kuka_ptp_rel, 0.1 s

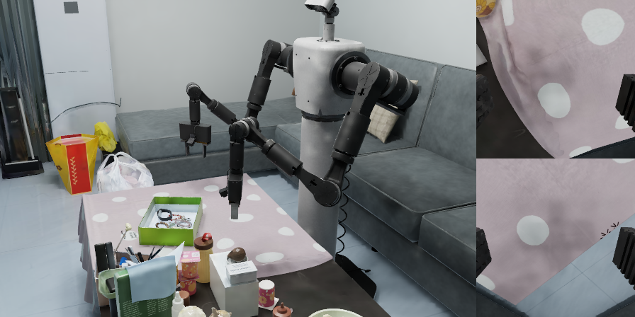R joints -72 92 97 -112 -5 129 -55, 465 -323 188, 1 0 -100, 72 -69 1, 80. L joints -116 -81 135 -107 -28 116 -31, 489 283 188, 2 -3 -100, -39 -92 2, 80. Camera 984 1680 916, -32 -88 -34, -94 34 0

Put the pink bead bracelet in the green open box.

R: GRIP(79.9)
L: PTP_REL {A1 0.86, A2 1.13, A3 -0.95, A4 -1.69, A5 -0.02, A6 0.90, A7 0.39}
L: GRIP(79.1)
